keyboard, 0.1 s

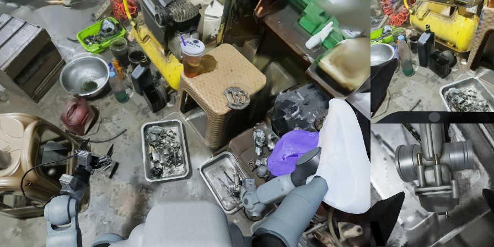R 308 1397 255, 1 96 29, 100 0 -2, 85. L -335 953 377, 22 27 94, 97 0 -23, 101. Camera 1474, 1 90 43, 100 -1 0

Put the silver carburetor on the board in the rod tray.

R> f1 s1 z2
